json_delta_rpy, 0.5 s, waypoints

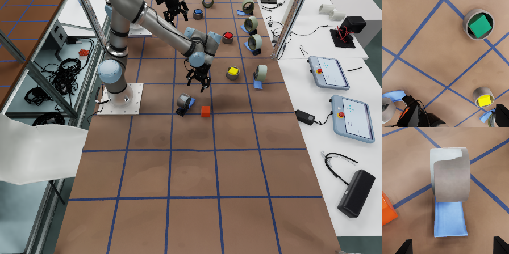R 447 -360 70, -36 -51 -78, -82 58 0, 88. L 374 -82 300, 34 -24 -91, 73 68 9, 88. Camera 430 -1154 989, -1 50 -86, 100 0 -1

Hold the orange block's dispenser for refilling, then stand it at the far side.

{"right": {"position": {"x": -25.5, "y": -34.7, "z": -53.2}, "rotation": {"roll": 0.0, "pitch": -0.1, "yaw": 0.6}}, "left": {"position": {"x": -0.1, "y": 0.1, "z": -0.2}, "rotation": {"roll": 0.0, "pitch": 0.1, "yaw": 0.0}}}
